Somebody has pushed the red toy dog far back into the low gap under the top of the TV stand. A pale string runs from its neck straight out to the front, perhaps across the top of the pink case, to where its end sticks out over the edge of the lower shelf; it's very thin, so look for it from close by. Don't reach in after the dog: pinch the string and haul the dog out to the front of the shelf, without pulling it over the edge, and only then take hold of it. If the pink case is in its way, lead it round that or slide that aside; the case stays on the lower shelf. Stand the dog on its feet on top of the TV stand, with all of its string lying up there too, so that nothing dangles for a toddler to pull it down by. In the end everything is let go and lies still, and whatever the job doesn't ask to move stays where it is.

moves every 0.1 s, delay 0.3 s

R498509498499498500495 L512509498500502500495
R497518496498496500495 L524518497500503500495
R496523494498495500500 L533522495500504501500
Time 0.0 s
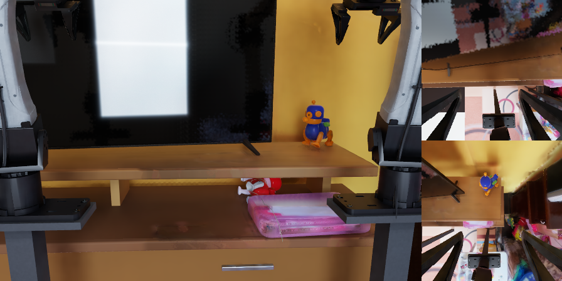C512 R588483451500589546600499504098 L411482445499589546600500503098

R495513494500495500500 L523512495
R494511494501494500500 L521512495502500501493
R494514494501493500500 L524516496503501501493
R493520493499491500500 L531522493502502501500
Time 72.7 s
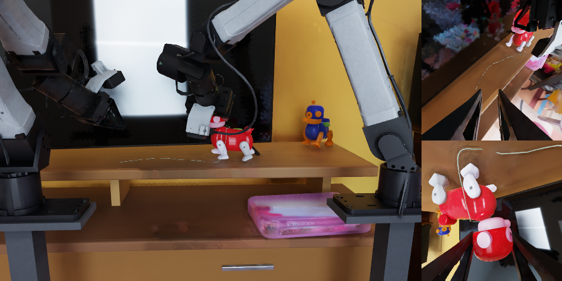C512 R504529465520559578406490532061 L447532443555559560574499433029

R499504499
R498504498
R498503498498499501506
R499503499
R499503499498499501514
R498502498
R501498500500500500496
R505489504505502498491
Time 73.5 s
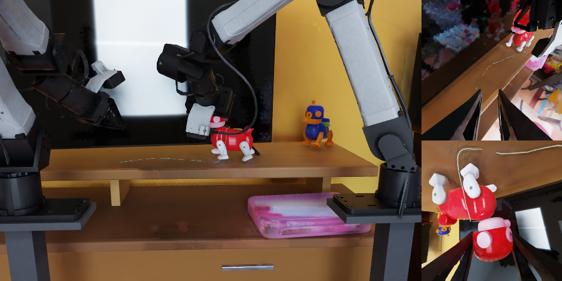C512 R504530465520560577406490532064 L447532443555559560574499433029

R507485505507503497529
R508483506508503497534
R507483507508503498516
R506484506507503498500
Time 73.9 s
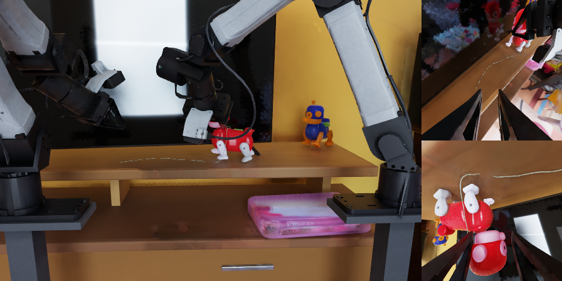C512 R502534463516567573405490530073 L447532443555559560574499433029

R506486505506502498500
R503488504505502500500
R502490503504501500500
R501492501
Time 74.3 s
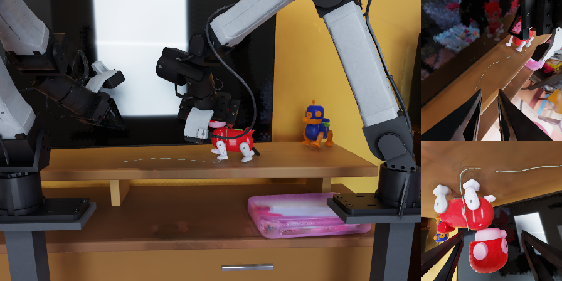C512 R503533464518564575405491531097 L447532443555559560574499433029

R500493500
R499495500
R499496500
hold
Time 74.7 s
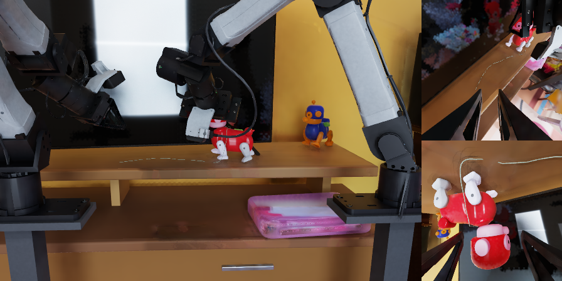C512 R504532465520561577406491532097 L447532443555559560574499433029

hold
hold
hold
R497493492
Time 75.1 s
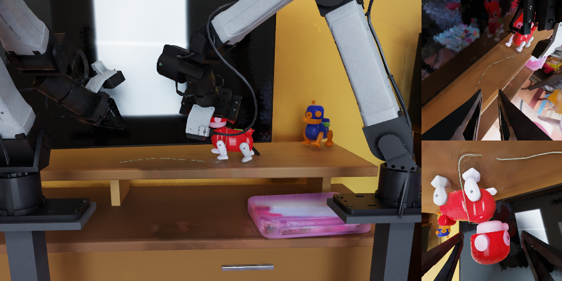C512 R504530465520560577406490532097 L447532443555559560574499433029

R495486484
R492479479
R488476477502500504500
R489477477502501504500
R490478478502502504500
R491483480502502504500
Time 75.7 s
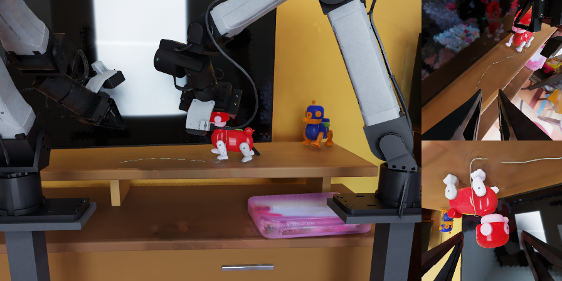C512 R503526460521562576405493531097 L447532443555559560574499433029

R491489482503502505500
R493493485502502504500
R494495487502502503500
R495496490502502503500
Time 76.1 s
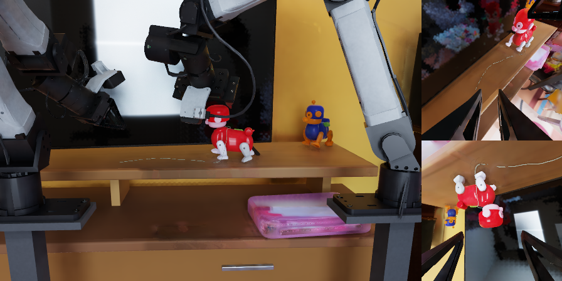C512 R501519452520562576405492531097 L447532443555559560574499433029

R495498491502502502500
R496499492
R495499492
R495501492
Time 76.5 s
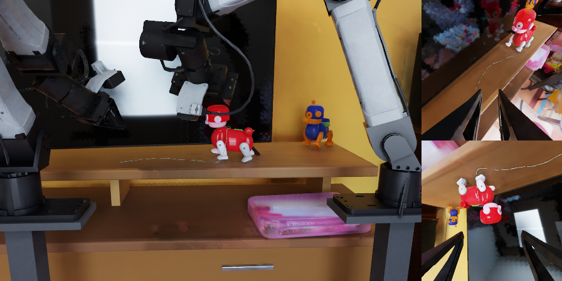C512 R500517448519561577406491531097 L447532443555559560574499433029

R495503494
R496504497
R497506498
R498506499
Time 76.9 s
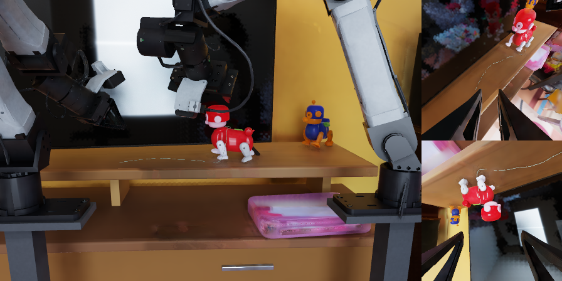C512 R499515446519561577406489532097 L447532443555559560574499433029

R498506499
R498506499
R498506499
R498506499
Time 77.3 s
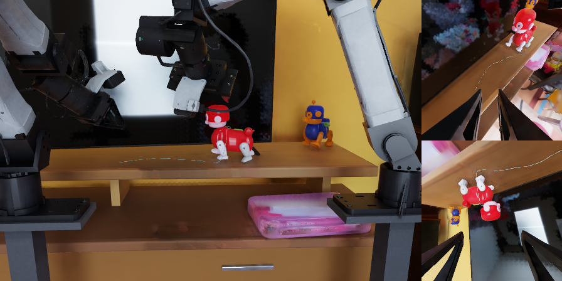C512 R499515445519561577406488532097 L447532443555559560574499433029

R498506500
R499505500
R499503500
hold
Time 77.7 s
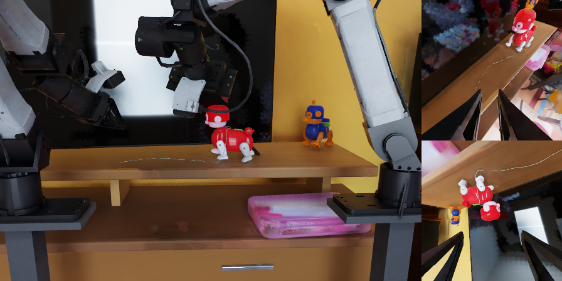C512 R499515445519561577406488532097 L447532443555559560574499433029

hold
hold
hold
hold
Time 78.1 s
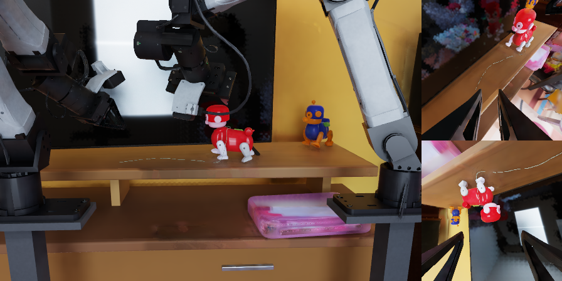C512 R498516445520561577406489533097 L447532443555559560574499433029

hold
hold
hold
hold
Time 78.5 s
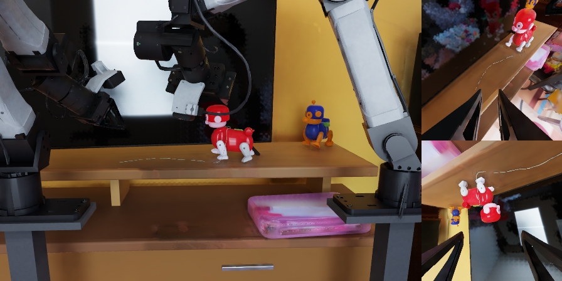C512 R498516445520561577406489533097 L447532443555559560574499433029

hold
hold
hold
hold
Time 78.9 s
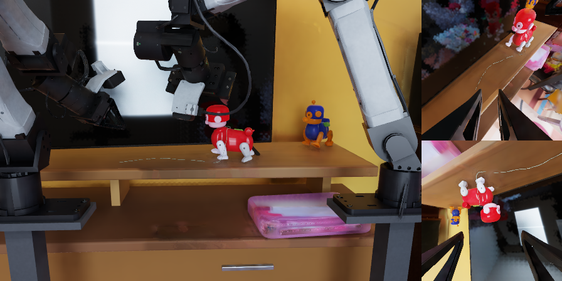C512 R498516445520561577406489533097 L447532443555559560574499433029

done
